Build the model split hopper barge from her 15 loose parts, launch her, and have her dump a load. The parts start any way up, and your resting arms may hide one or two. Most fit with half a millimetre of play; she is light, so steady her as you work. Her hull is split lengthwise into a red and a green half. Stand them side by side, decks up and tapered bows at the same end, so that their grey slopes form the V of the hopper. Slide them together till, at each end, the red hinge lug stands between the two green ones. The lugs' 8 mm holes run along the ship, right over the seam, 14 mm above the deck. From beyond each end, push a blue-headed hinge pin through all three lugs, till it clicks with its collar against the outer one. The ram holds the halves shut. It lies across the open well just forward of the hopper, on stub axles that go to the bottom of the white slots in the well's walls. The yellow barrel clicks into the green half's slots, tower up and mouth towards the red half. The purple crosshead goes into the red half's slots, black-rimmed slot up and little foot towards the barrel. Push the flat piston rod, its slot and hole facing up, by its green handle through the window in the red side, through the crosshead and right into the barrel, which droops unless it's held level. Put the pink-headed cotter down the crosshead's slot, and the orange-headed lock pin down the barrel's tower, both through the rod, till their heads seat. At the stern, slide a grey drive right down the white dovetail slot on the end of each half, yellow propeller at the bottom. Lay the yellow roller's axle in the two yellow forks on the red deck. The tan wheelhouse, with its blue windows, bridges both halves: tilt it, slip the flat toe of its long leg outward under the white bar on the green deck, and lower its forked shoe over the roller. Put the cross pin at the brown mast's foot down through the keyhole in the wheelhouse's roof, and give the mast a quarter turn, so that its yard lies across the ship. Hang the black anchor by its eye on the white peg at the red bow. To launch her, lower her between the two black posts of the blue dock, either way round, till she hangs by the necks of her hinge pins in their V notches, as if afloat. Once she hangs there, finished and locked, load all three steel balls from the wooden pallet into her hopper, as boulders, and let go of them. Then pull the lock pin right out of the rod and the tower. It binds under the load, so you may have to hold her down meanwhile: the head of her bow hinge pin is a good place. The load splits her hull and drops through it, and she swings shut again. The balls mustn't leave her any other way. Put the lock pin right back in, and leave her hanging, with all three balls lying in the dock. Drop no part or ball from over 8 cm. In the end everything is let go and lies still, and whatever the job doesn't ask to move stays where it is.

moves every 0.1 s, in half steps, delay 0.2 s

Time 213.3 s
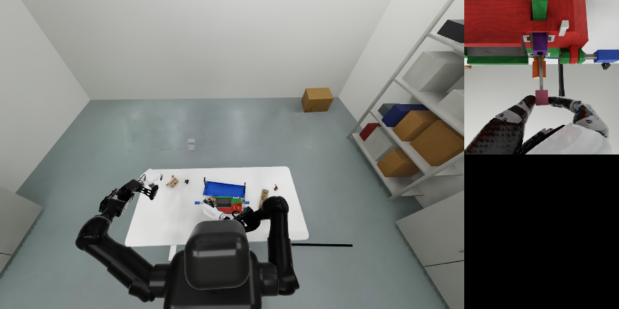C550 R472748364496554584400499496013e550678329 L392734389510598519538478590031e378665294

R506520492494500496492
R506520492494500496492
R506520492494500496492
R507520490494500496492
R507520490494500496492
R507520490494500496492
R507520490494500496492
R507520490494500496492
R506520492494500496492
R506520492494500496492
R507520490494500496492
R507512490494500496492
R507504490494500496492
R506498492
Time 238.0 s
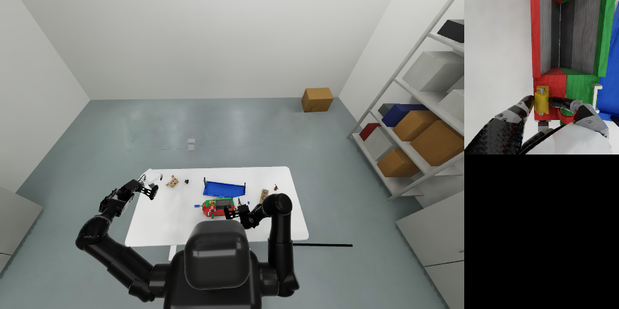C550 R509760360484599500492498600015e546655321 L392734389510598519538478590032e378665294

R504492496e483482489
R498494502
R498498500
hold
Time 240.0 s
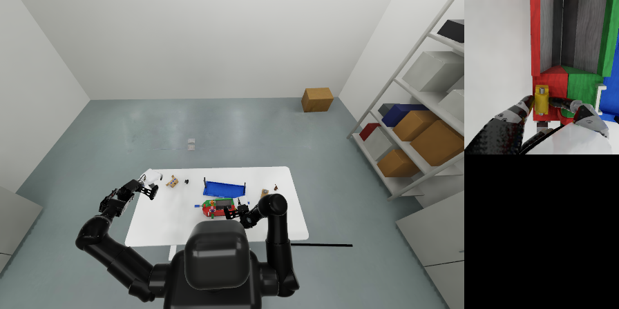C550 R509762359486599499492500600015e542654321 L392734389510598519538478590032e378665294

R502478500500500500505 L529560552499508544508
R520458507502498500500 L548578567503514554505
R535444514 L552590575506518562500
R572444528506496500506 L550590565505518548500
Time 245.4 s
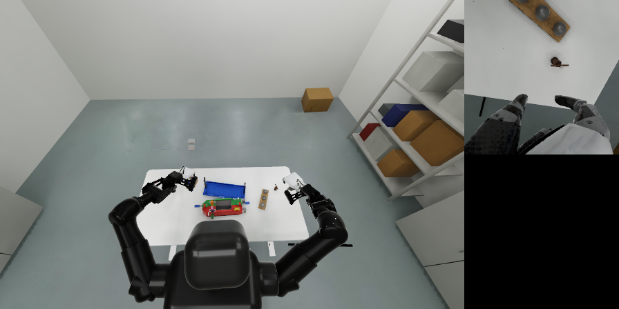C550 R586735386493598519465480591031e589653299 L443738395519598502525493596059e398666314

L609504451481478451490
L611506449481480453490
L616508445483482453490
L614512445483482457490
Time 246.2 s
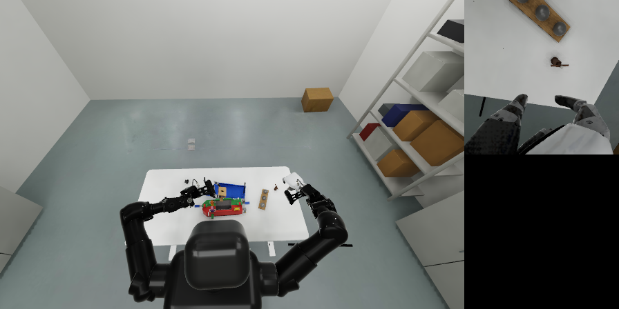C550 R586735386493598519465480591031e589653299 L485738377576565497497508600059e400677318

L583542455491496481490
L545542477495498490490
L519540487
L500522500
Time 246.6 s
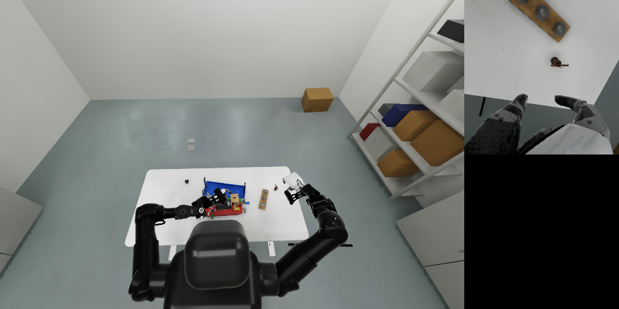C550 R586735386493598519465480591031e589653299 L506744368587549499492517598059e409689322

L500510500
hold
hold
hold
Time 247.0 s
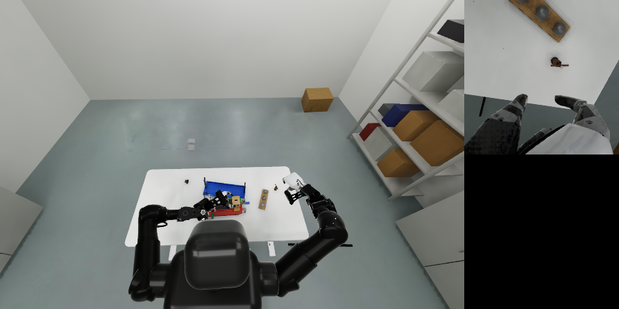C550 R586735386493598519465480591031e589653299 L507748367588548498492518598059e411692322

L504502500500498504490
L508504498498498508490
L508500498498500506490
L504496500
L502504502
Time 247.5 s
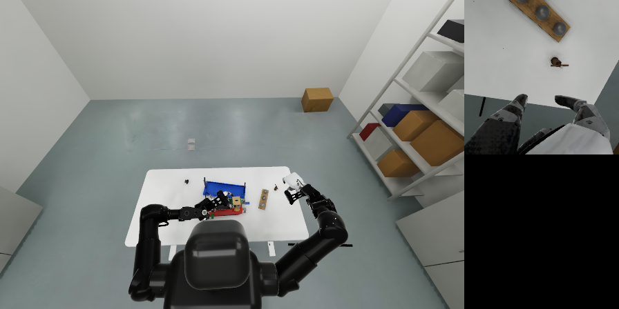C550 R586735386493598519465480591031e589653299 L508749367586550499491519598059e413692323

L500510504
L500510506
L500510506
L499506510
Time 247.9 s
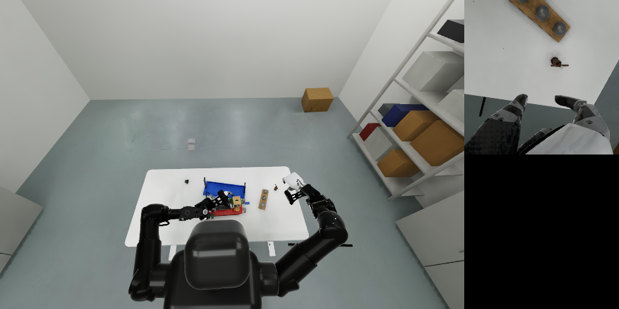C550 R586735386493598519465480591032e589653299 L508750368586551498491519598059e413692323

L499504512
L500504508504500500490
L498504500506500500490
L498506496508500502490
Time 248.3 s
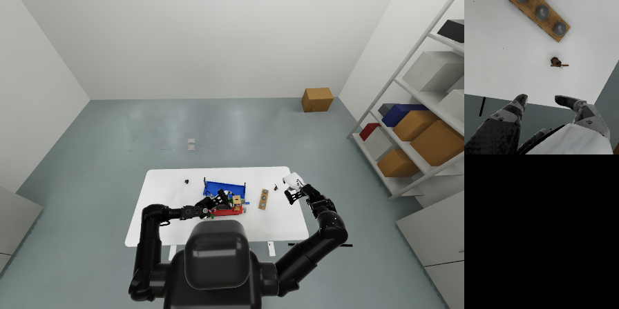C550 R586735386493598519465480591032e589653299 L508750370586551499491518598059e414692323

L500506496508500502490
L500504496508500500490
L500504494506500500490
L500506494506500500490
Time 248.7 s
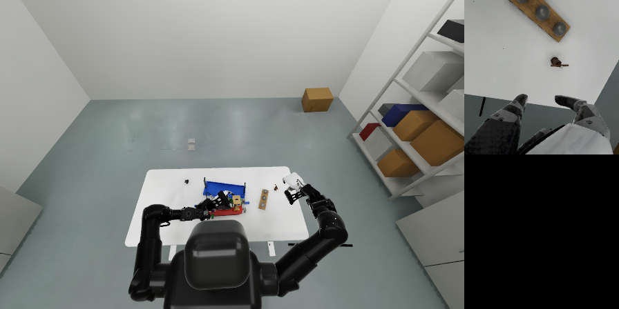C550 R586735386493598519465480591032e589653299 L508751370586552502491512599059e414693323

L500506494508500500490
L500506494508500500490
L500506494506502500490
L500506494506502500490e494522494
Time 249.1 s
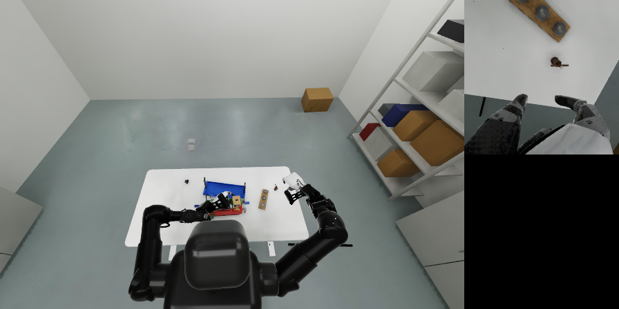C550 R586735386493598519465480591032e589653299 L508751369586552505490506599059e415694323

L500506494508500502490e494526494
L498506496
L500504498
hold
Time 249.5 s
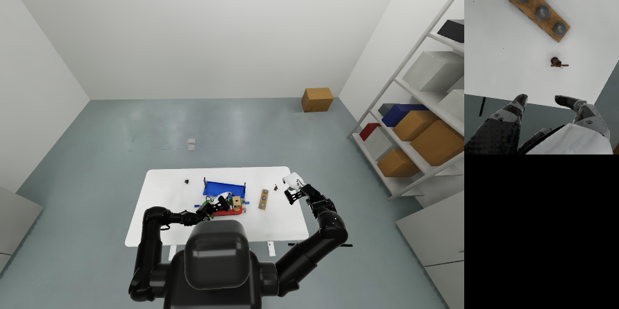C550 R586735386493598519465480591032e589653299 L508752368585552507491501600059e414697322

hold
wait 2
R500506504502506504492 L500502498498500500523
R500514508502512506492 L500502498498500500523
R497524512499526512500 L492492500500500500519
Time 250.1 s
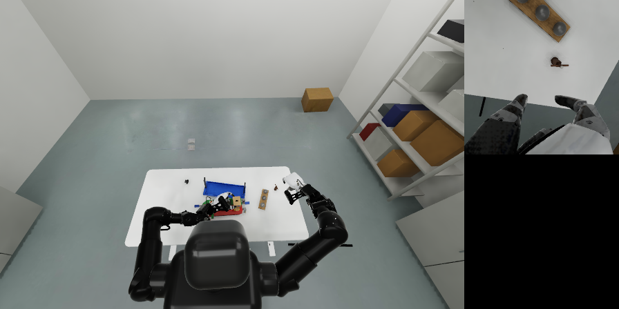C550 R586735386492598519465479592032e589653299 L508752368585552508491501600059e414697322

R495530516497536516500 L488478501500500500505
R493538516495548522500 L466464504504500502500e460486492
R495542516494556526500 L449452509510502503500e445478487
R493542514494558526500 L413464517517504509500
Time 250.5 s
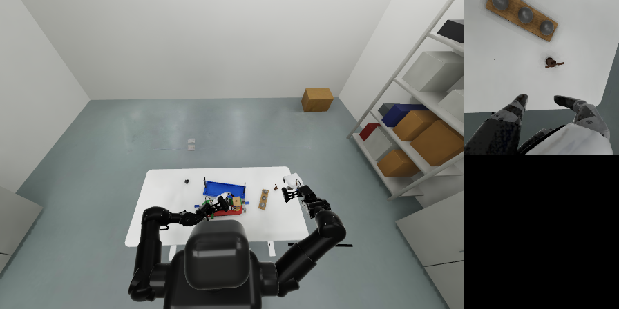C550 R586738389488597522484477596030e589654301 L507752367585552506491502600071e413697322

R495542514494560526500 L388472523525506518500
R493540514496560526500e492530530 L374476530531506524500
R493540514496560526500e490534531 L372478532534510526500
R499544510494562528500 L370480530532512530500e423468443
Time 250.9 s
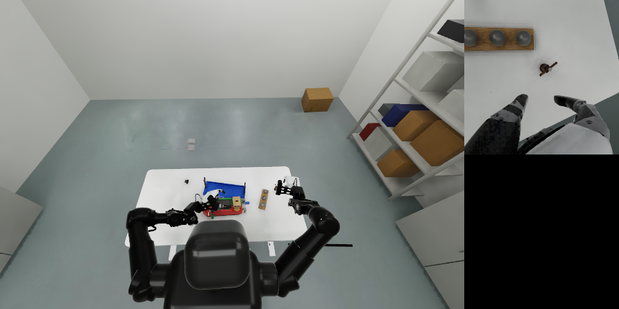C550 R585745394478593529537481591030e587659307 L490745369580559510497488599071e398690317

R499542514494560526500 L370480530532510534500e430470440
R495542518496558526500 L368484530528508536500
R493546520496558526500 L368486528524508540500
R495550520497550520500e451540545 L370476532522508541500
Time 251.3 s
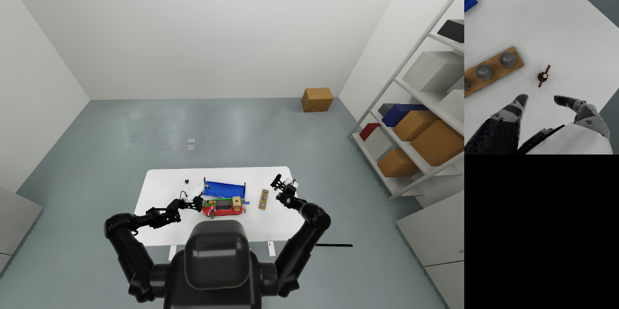C550 R584752397474589537576495565030e583665314 L465742374567573517512466593071e385682307

R493550520497540516500e447538543 L372476530518506541500
R489540517500520508500 L372474532514502539500
R489534509 L372476530508502537500
R496522502 L374474530504498534500
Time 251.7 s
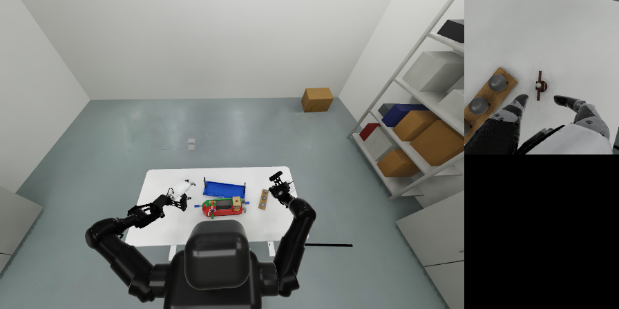C550 R584761401475586545593508536030e575673321 L441740379544587523530462587071e378674298

R498508502e477496509 L374476528500496532500
Re475488509 L376476529496496526500
R489490509 L376476529495494522500
R492492508 L392478526497494516500
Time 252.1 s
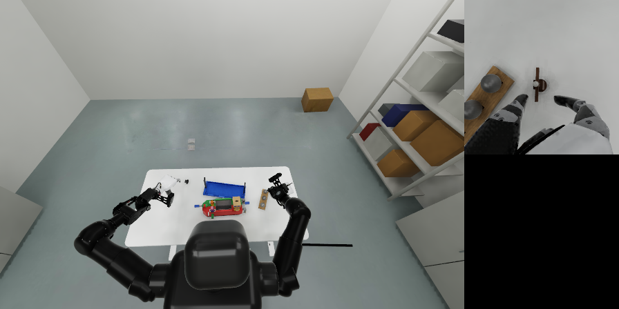C550 R584765401476586544594509534030e573675323 L416738383522595523538470587072e376670292

R498496504 L409482520497494512500
Re480492507 L437488514498496508500
Re478490507 L461490512
R490494507 L484494505
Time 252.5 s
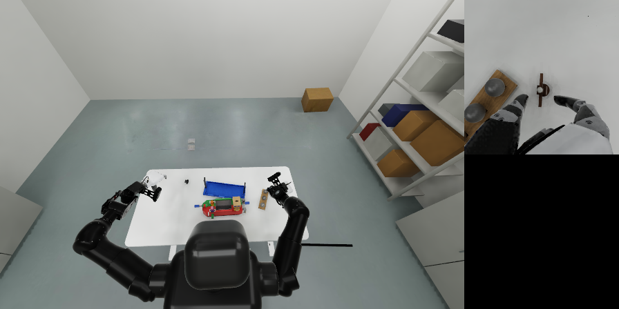C550 R583764402475586545593509535030e571674324 L397735387511597520538477590072e376668291

L494496502
R506500498
R504500498
hold
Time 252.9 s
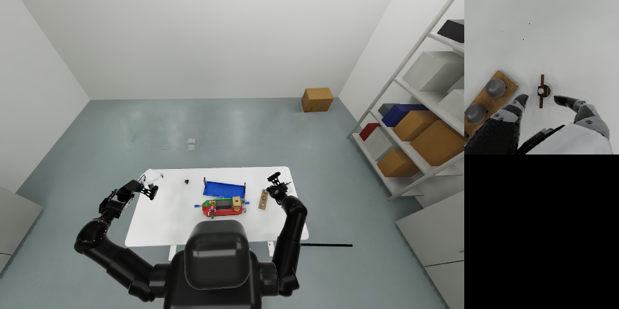C550 R583764402475586545593509535030e569673325 L392734389510598520537478590072e376668292

hold
hold
hold
hold
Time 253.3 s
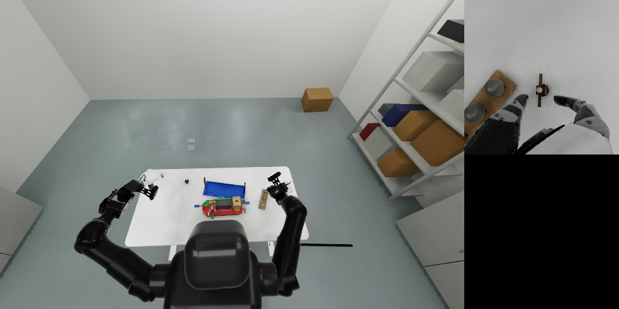C550 R583764402475586545593509535030e568673325 L392734389510598520538478590072e376668292

R498512502
R498524506
R496536506
R494542506
R494538504
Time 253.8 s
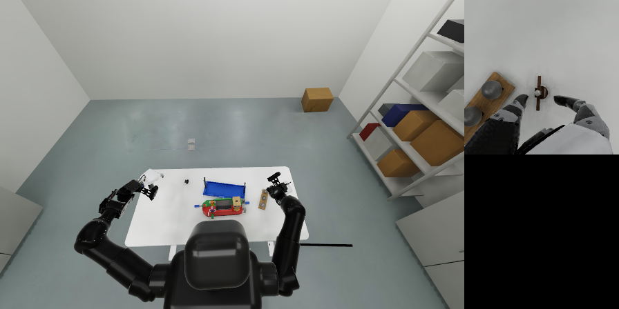C550 R583766403476586545593508535030e567675325 L392734389510598520538478590072e376668292

R496530500e477520509
R498516500e482508507
R492504504
R496500502500498500474
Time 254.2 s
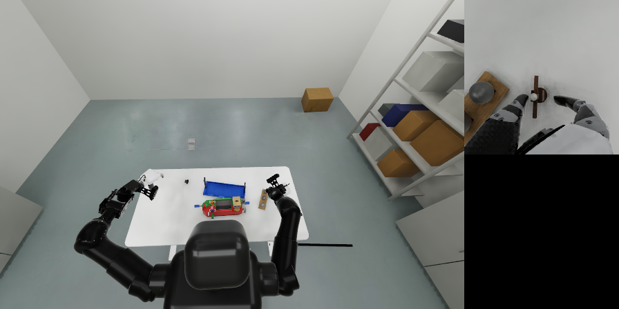C550 R582772404476586545594509534029e565680327 L392734389510598520538478590072e376668292

R500500500498500500474
R500500500498500500493
R500500500500500500493
R500500500500500500493
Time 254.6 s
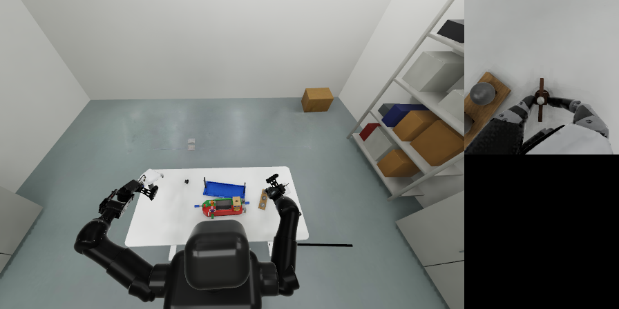C550 R582773404475586544593509535012e564681327 L392734389510598520538478590072e376668292

hold
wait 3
R500488500
R500476500
R483456491502490500493
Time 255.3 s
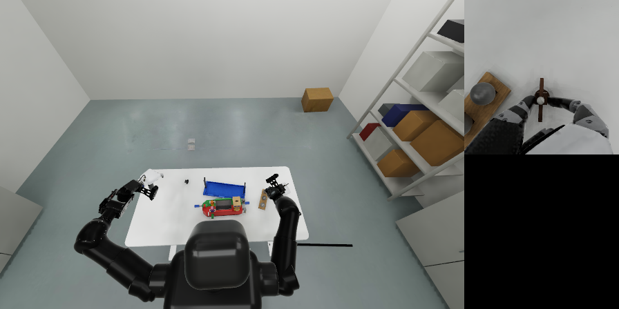C550 R582773404475586544593509535012e564680327 L392734389510598520538478590072e376668292

R465444480504482500493
R434434464510462505493
R411432452512444507493
R407438444512436507493e531424456
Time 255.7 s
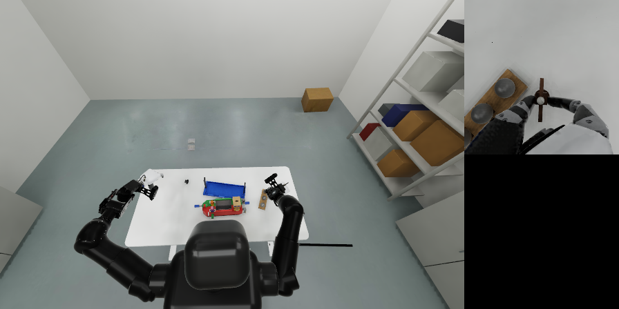C550 R578767401472586543591509541012e565673326 L392734389510598520538478590072e376668292

R409440446514430507493
R411444449513428509493
R415446451513430511493
R417448451513430509493
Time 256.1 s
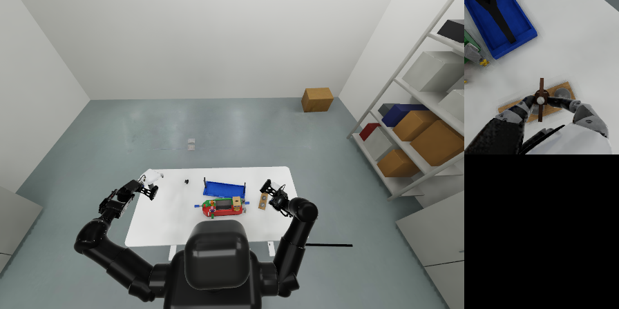C550 R556754389449581528555506583012e572657317 L392734389510598520538478590072e376668292

R417448451513428509493
R411446451513428509493
R409446450514430507493
R417452455512444505493e513496487
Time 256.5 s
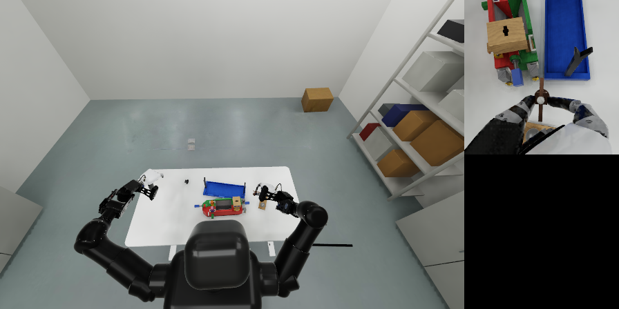C550 R537744378435576503504500600012e576653311 L392734389510598520538478590072e376668292

R422456459510456505493e515498487
R452470471506476504493
R467480480502486502493
R483490491502494500493
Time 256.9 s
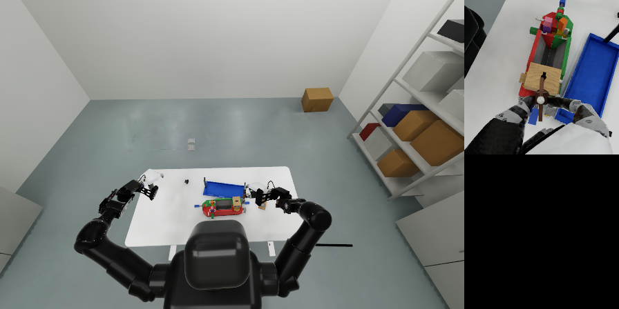C550 R521735368435574484467492594012e578652309 L392734389510598520538478590072e376668292

R492494496e508502496
R496498498e510504497
hold
hold
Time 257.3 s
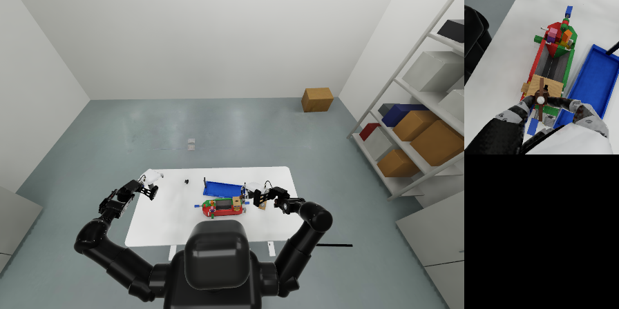C550 R517733367436574482463490592012e578651309 L392734389510598520538478590072e376668292

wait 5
R494504502498504496493
R488508501496510492493
R476510501495518482493
R470510500495526476493
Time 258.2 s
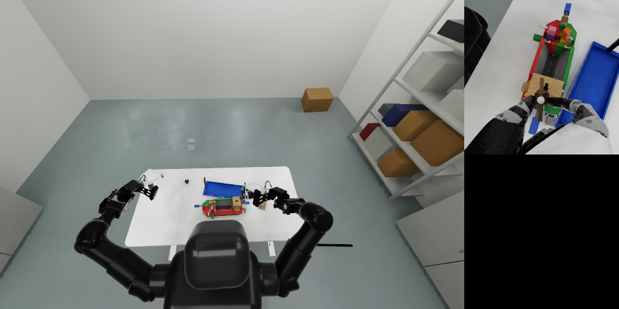C550 R517734367436575483466493594012e577650309 L392734389510598520538478590072e376668292

R464514498496526474493
R468520498494526474493
R478524497495514482493
R488524497498502492493
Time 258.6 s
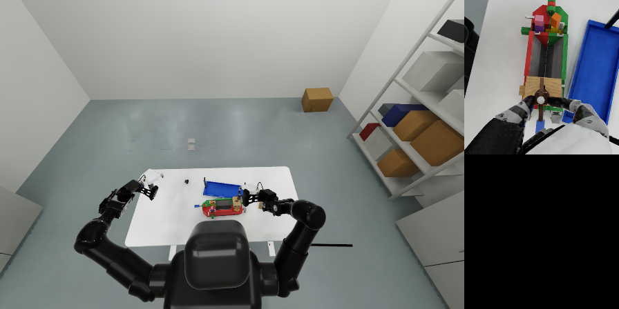C550 R513737368444582490483500598012e569645309 L392734389510598520538478590072e376668292

R496516500e499510510
R498506500
hold
hold
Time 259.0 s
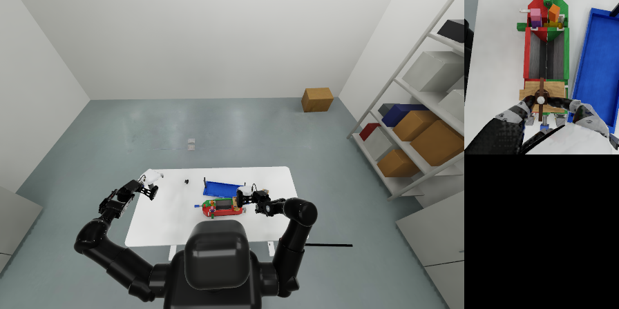C550 R510741367450586491489504599012e563645312 L392734389510598520538478590072e376668292

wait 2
R502500502504498498493
R502498502508496496493
R502500500508496496493
R500500500508494496493
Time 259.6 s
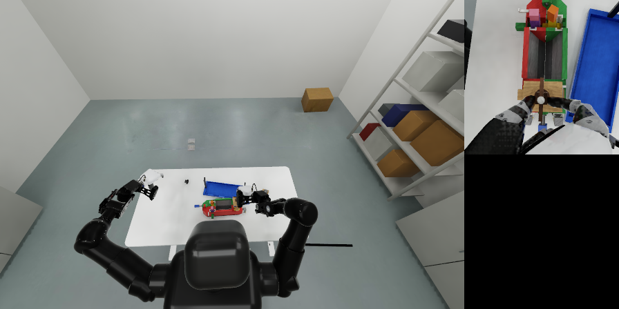C550 R510741367451587493488502599012e563645312 L392734389510598520538478590072e376668292

R498498500506496498493
hold
R498502500
R498506500
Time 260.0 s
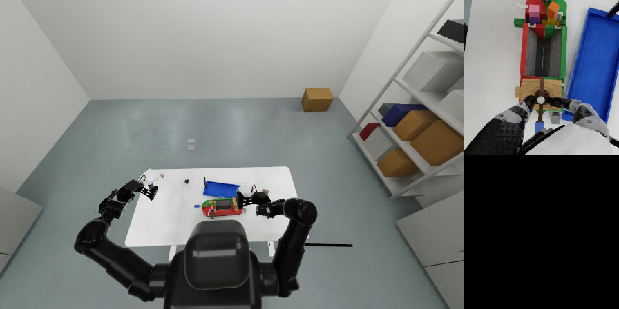C550 R511741367452588495486498599012e563645312 L392734389510598520538478590072e376668292

R500510500
R500512500
R500512500
R500510500
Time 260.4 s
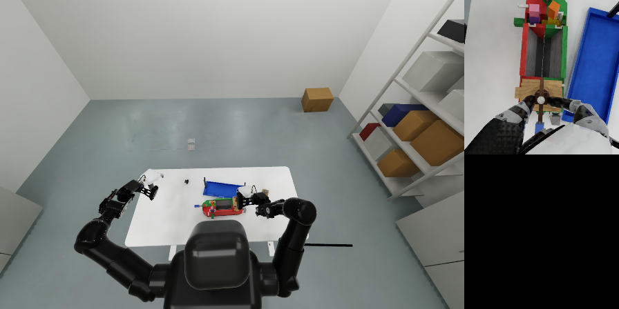C550 R510742367452588495486498599012e563646312 L392734389510598520538478590072e376668292

R500510500e512512507
R500510500e512514507
R502508500
hold
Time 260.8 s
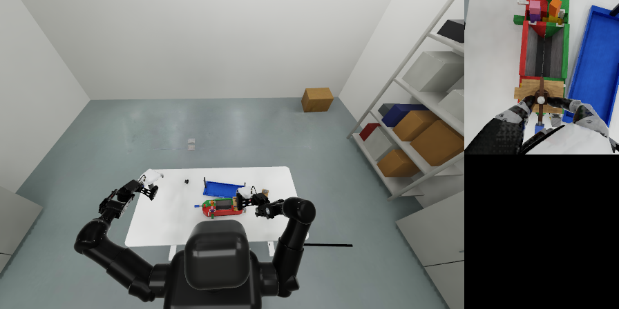C550 R510744367453588495485498599012e563647314 L392734389510598520538478590072e376668292

hold
hold
hold
hold
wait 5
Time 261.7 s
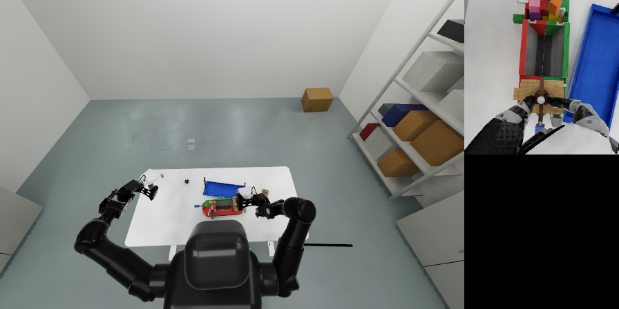C550 R510745367452588495486497599012e564648314 L392734389510598520538478590072e376668292

R500498500498492500493
R500498500498482500493
R502498502500468500493
R502500502500456500493
R504500504500452500493
R506500504500452500493
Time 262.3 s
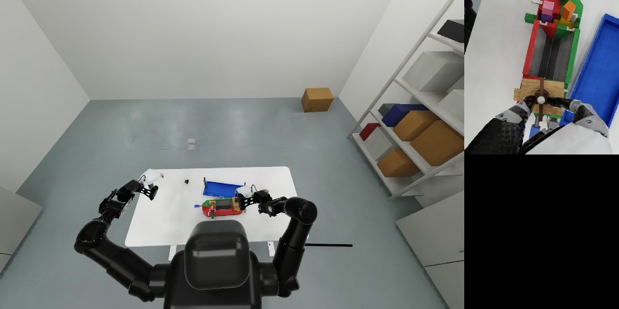C550 R510744367454588488471498596012e565649314 L392734389510598520538478590072e376668292

R504502502498464500493
R502502502498476500493
R500504500500488500493e510514505
Re512510501
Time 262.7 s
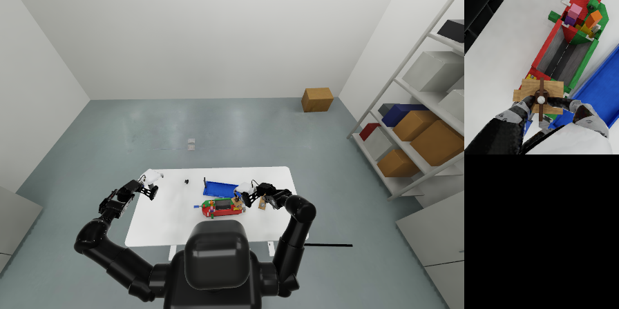C550 R511744367461588473441498580012e567653317 L392734389510598520538478590072e376668292

hold
hold
hold
hold
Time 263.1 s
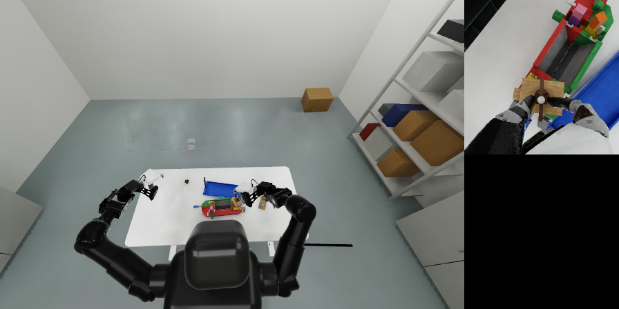C550 R511744368462588472438498578012e568655317 L392734389510598520538478590072e376668292

R500498498498508500493
R500500500498514500493
R500496500500516502493
R500496500500518502493
R500496500500518500493
R500496502500518500493
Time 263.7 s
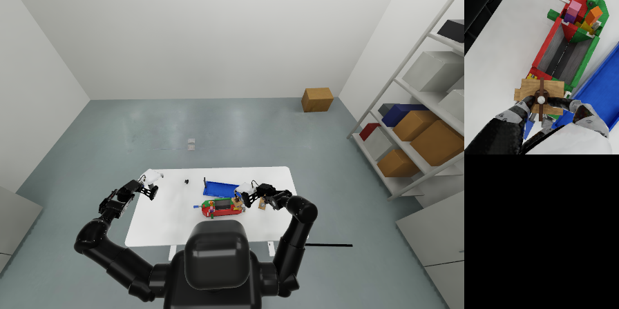C550 R511745367459588474444499583012e568654316 L392734389510598520538478590072e376668292

R500496502500518500493
R500496500502518500493
R498494500502518502493
R496496500500518502493
